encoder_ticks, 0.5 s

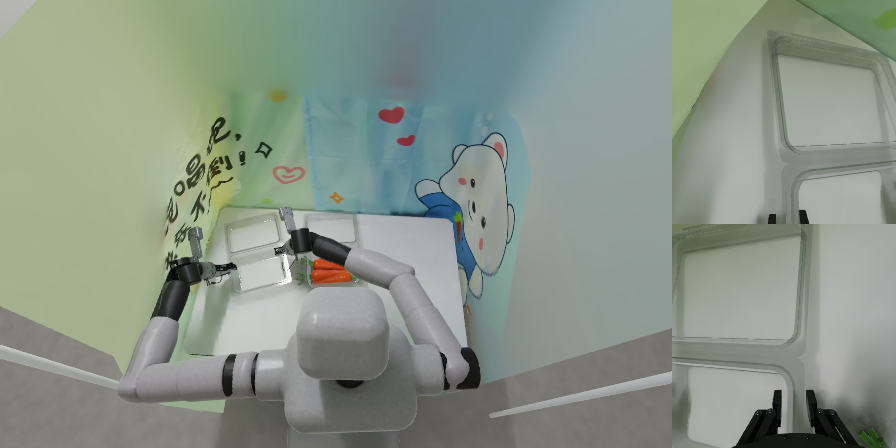R joints 63 -11 -83 -49 123 31 -49, 478 216 53, 26 35 -90, 23 -93 -30, 23. L joints 0 67 12 -90 -108 53 20, 416 407 48, 38 -26 -89, 22 -91 35, 22. Camera -103 30 1259, 50 -1 -86, -3 -100 0
2764,1924,1108,1491,3449,2405,1487,23,2047,2814,2183,1020,817,2647,2280,22

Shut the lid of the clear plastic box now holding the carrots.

2771,1957,1126,1423,3478,2400,1433,23,2098,2864,2138,989,764,2637,2286,23
